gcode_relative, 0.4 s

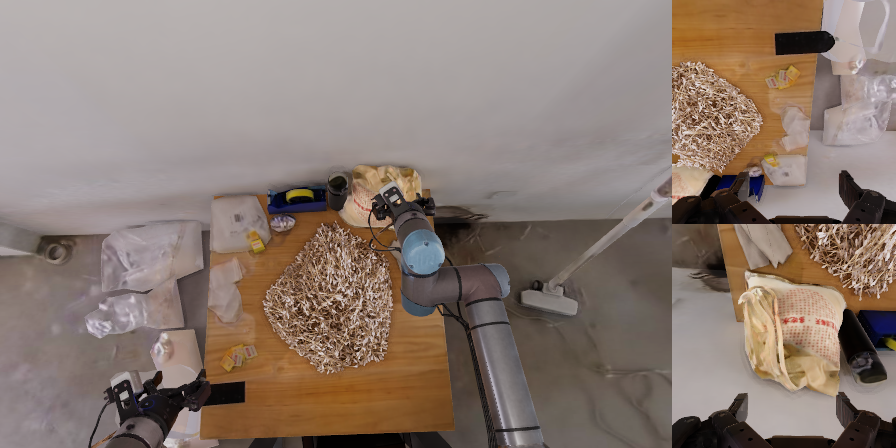R 783 -153 320, 64 -1 -77, -3 100 -5, 87. L 374 358 405, 46 -2 -89, 1 100 -2, 88. Camera 467 25 1280, 25 -1 -97, -3 -100 0

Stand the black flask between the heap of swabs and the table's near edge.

T1 G91 G1 X18.9 Y86.3 Z-43.2 A1.9 B-2.8 C0.5 S87.5
